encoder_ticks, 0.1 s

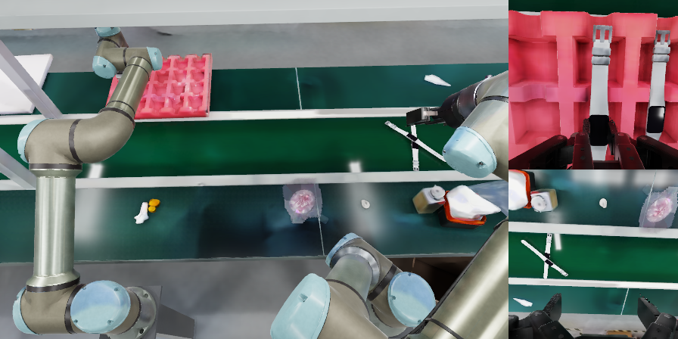R joints 45 -127 111 -96 -70 -41, 377 -432 429, 48 2 -88, -2 100 1, 88. L joints 89 -28 37 -107 -90 -2, 901 487 69, 14 0 -99, -2 100 0, 23. Camera -99 -4 1026, 51 0 -86, -2 -100 -1
2564,607,3310,959,1252,1578,88,3058,1728,2469,827,1021,2031,23

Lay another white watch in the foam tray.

2564,607,3310,959,1252,1578,88,3058,1734,2481,812,1021,2030,0
